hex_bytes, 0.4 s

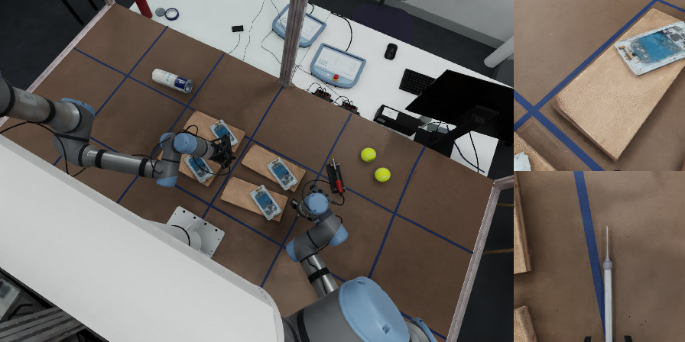R 207 1199 151, 0 100 1, 78 1 -63, 31. L -112 1158 404, 52 85 9, 18 0 -98, 0. Camera 1247, 0 96 28, 100 0 0

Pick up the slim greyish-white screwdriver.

88280586A800800800A16800800800800800800FEE
